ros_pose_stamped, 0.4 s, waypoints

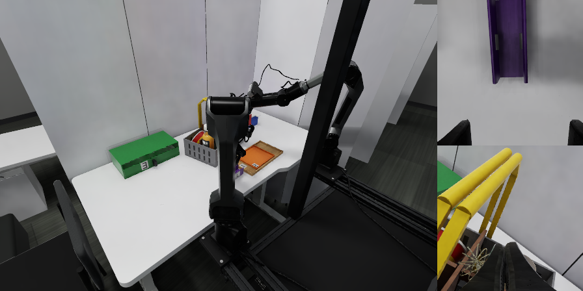R 388 -105 261, 84 48 -26, 54 -77 34, 0. L 209 96 131, 7 -7 -100, -100 -4 -6, 58. Camera -306 599 662, 64 -55 -54, -65 -76 0
right_pose: {position: {x: 0.3875, y: -0.1054, z: 0.2611}, orientation: {x: -0.717, y: -0.338, z: -0.607, w: 0.048}}
right_gripper: {position: 0.0000}
left_pose: {position: {x: 0.2093, y: 0.0958, z: 0.1309}, orientation: {x: 0.720, y: -0.693, z: 0.046, w: 0.001}}
left_gripper: {position: 0.0585}

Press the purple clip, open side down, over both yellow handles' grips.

right_pose: {position: {x: 0.3890, y: -0.1171, z: 0.2530}, orientation: {x: -0.729, y: -0.323, z: -0.601, w: 0.046}}
left_pose: {position: {x: 0.2241, y: 0.0798, z: 0.0702}, orientation: {x: 0.734, y: -0.680, z: 0.004, w: 0.001}}
left_gripper: {position: 0.0601}
